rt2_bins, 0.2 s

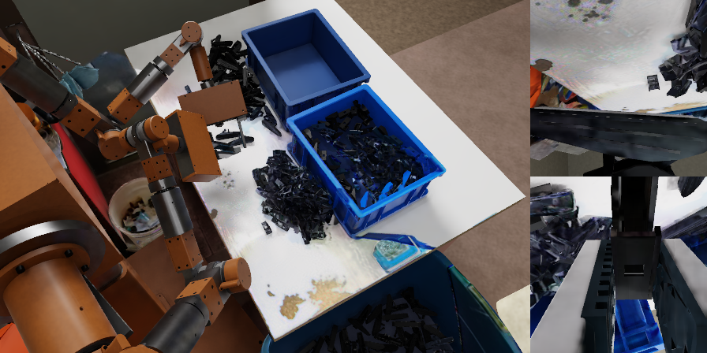R 412 67 117, 69 -3 -72, 33 91 27, 13. L 429 93 85, -23 -70 -67, 91 -41 11, 88. Camera 113 -465 988, 32 40 -86, 78 -63 0

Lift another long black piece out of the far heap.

0 128 128 128 128 128 128 236 145 141 125 161 125 127 0
